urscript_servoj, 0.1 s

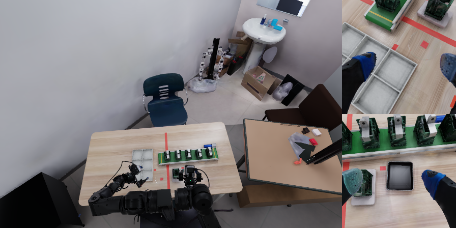R joints -37 16 -16 124 5 -28 -28, 224 -144 173, 80 -8 -59, -9 -100 0, 75. L joints -10 -74 55 93 -37 -27 -14, 235 165 156, 40 -71 -58, -87 -49 0, 80. Camera -148 -29 1396, 57 -1 -82, -7 -100 -3
servoj([-0.6440, 0.2723, -0.2706, 2.1580, 0.0825, -0.4905, -0.4867]) # right
rq_move(51) # right
servoj([-0.1823, -1.2961, 0.9610, 1.6300, -0.6474, -0.4743, -0.2514]) # left
rq_move(36) # left

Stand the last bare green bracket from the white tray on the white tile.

halt
